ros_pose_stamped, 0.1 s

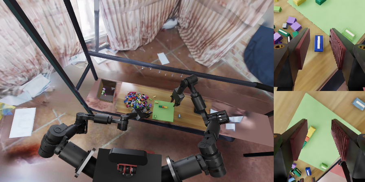R 513 -316 113, 1 0 -100, -87 -50 0, 38. L 440 -115 46, 45 -54 -71, -78 -63 0, 31. Camera -89 -27 1435, 46 3 -89, 10 -99 2
right_pose: {position: {x: 0.5126, y: -0.3164, z: 0.1127}, orientation: {x: -0.866, y: 0.500, z: -0.004, w: 0.000}}
right_gripper: {position: 0.0375}
left_pose: {position: {x: 0.4397, y: -0.1150, z: 0.0463}, orientation: {x: 0.835, y: -0.398, z: 0.344, w: 0.161}}
left_gripper: {position: 0.0313}

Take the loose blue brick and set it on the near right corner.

right_pose: {position: {x: 0.5126, y: -0.3163, z: 0.1128}, orientation: {x: -0.866, y: 0.499, z: -0.004, w: 0.001}}
right_gripper: {position: 0.0392}
left_pose: {position: {x: 0.4400, y: -0.1120, z: 0.0421}, orientation: {x: 0.835, y: -0.398, z: 0.345, w: 0.161}}
left_gripper: {position: 0.0384}
